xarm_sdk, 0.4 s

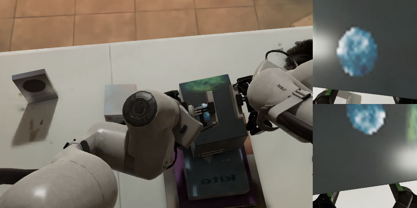R 525 -212 182, 19 41 -89, 96 11 25, 90. L 509 -66 177, 28 -34 -90, -96 -11 -25, 91. Camera 127 47 1104, 43 -4 -90, -9 -100 0
right.set_servo_cartesian([524.9, -212.4, 181.6, 164.1, -21.8, 102.5])
right.set_gripper_position(846)
left.set_servo_cartesian([508.8, -65.7, 177.2, -164.2, -21.0, -89.3])
left.set_gripper_position(850)

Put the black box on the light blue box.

right.set_servo_cartesian([437.2, -205.5, 171.4, 163.7, -22.3, 98.0])
left.set_servo_cartesian([434.2, -80.1, 169.8, -163.7, -21.9, -94.7])
